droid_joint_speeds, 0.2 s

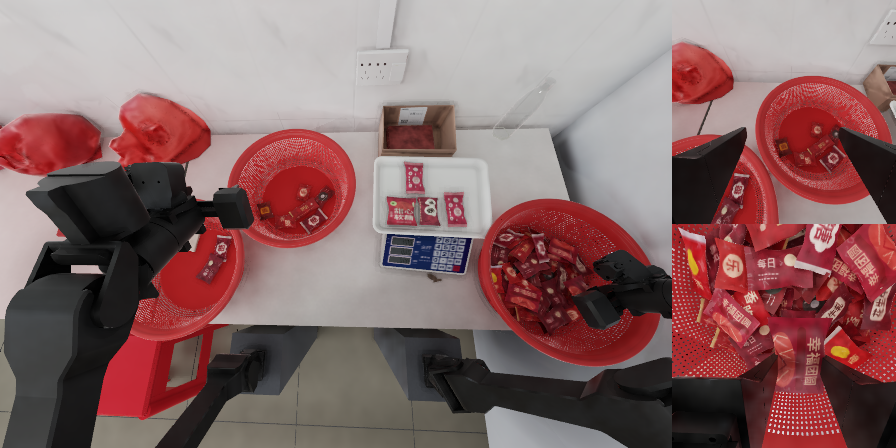R joints -61 114 95 -75 -2 -82, 181 -541 99, -1 8 -100, 36 -93 -8, 34. L joints 0 69 75 -45 -1 -1, 350 232 297, 77 1 -64, 2 -100 1, 86. Camera 183 -12 660, 28 5 -96, 2 -100 -5

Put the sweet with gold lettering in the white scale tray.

[0.20, 0.07, 0.19, -0.06, 0.01, 0.22, 0.69, 0.00, 0.00, 0.00, 0.00, 0.00, 0.00, 0.00]
